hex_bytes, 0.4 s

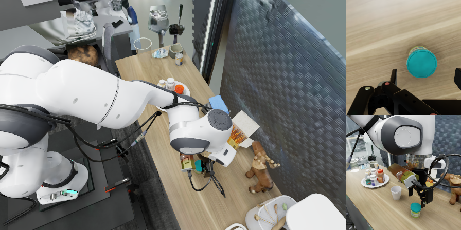R 119 785 243, -3 100 -3, -11 3 99, 83. Camera 873, 0 85 52, 100 0 0

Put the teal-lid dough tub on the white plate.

7FC8097FA7EF7FB7F70F1
